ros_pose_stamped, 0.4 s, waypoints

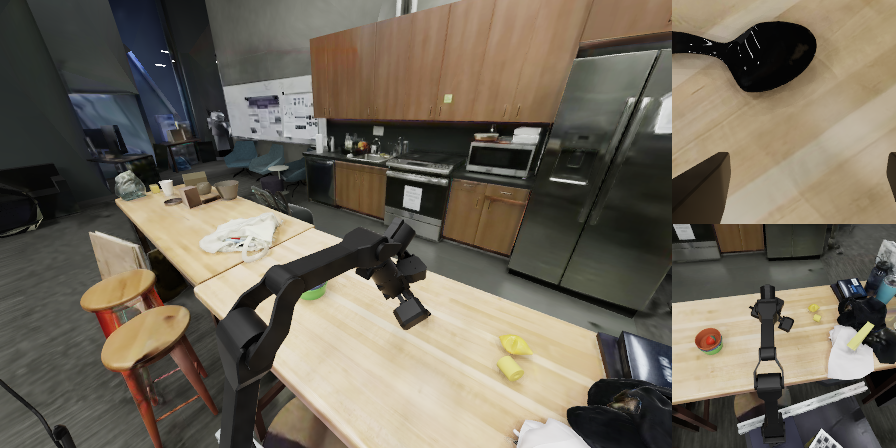R 442 -148 118, 45 -24 -86, -68 -72 -15, 61. Camera -45 -255 566, 77 46 -43, 50 -87 -4
pose: {position: {x: 0.4418, y: -0.1480, z: 0.1177}, orientation: {x: 0.889, y: -0.373, z: 0.264, w: 0.024}}
gripper: {position: 0.0606}

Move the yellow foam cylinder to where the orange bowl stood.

pose: {position: {x: 0.4420, y: -0.2961, z: 0.1005}, orientation: {x: 0.864, y: -0.395, z: 0.297, w: 0.100}}
gripper: {position: 0.0603}
